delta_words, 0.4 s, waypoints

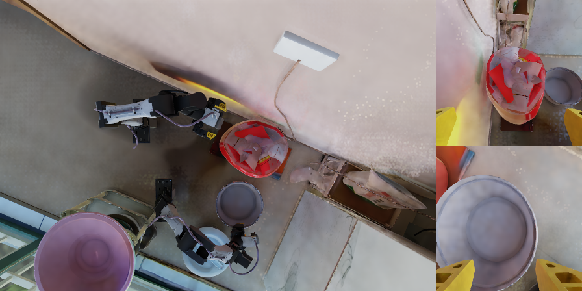R 139 1740 -450, 38 87 30, 22 24 -95, 50. L 11 1330 72, 74 59 -32, -39 -1 -92, 93. Camera 1997, 1 100 -1, 100 -1 0

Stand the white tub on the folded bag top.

R right 24 up 6 away 8 tipnear 1 ccw 6 tipright 2 close 6 L down 1 tipaway 0 open 1
